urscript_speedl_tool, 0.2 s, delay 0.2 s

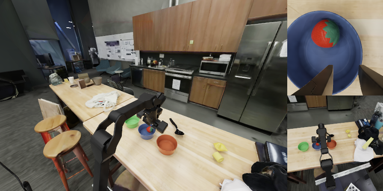R 32 457 514, 2 93 36, 77 21 -60, 23. Camera 566, -2 43 90, 100 4 0

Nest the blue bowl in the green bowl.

speedl(in_tool([0.001, 0.004, -0.002, 0.00, 0.00, 0.02]), a=5)
rq_move(189)
